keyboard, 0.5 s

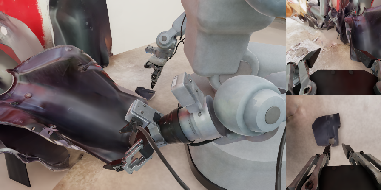R 62 687 1068, -17 98 6, 35 1 94, 37. L -71 374 318, -80 57 19, 22 -1 97, 101. Camera 750, 0 58 82, 100 0 0

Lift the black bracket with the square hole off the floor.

R> a7 f21 w2 x1
